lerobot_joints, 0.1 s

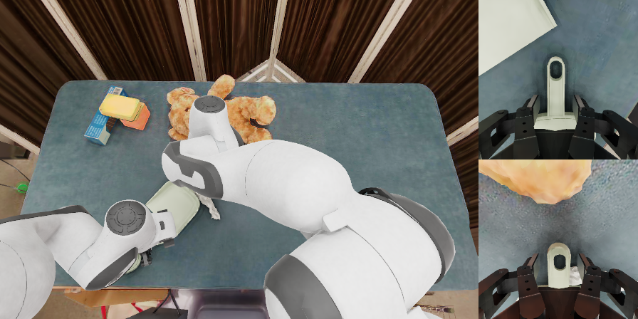R joints 22 39 13 -104 9 137 18, 494 137 24, -21 16 -96, -60 -80 0, 48. L joints 25 1 -18 -170 43 163 -12, 276 273 22, -8 18 -98, -93 -36 1, 43. Camera 228 -1 863, 37 2 -93, 7 -100 0
{"right_j1.pos": 21.7, "right_j2.pos": 39.2, "right_j3.pos": 13.4, "right_j4.pos": -104.0, "right_j5.pos": 8.7, "right_j6.pos": 136.7, "right_j7.pos": 18.2, "right_grip.pos": 57, "left_j1.pos": 24.7, "left_j2.pos": 0.8, "left_j3.pos": -18.0, "left_j4.pos": -170.4, "left_j5.pos": 43.0, "left_j6.pos": 163.1, "left_j7.pos": -11.6, "left_grip.pos": 50}

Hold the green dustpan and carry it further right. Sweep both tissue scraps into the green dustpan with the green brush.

{"right_j1.pos": 21.5, "right_j2.pos": 39.3, "right_j3.pos": 13.5, "right_j4.pos": -103.9, "right_j5.pos": 8.8, "right_j6.pos": 136.6, "right_j7.pos": 18.1, "right_grip.pos": 56, "left_j1.pos": 24.6, "left_j2.pos": -0.7, "left_j3.pos": -18.1, "left_j4.pos": -171.1, "left_j5.pos": 42.4, "left_j6.pos": 162.9, "left_j7.pos": -11.2, "left_grip.pos": 50}
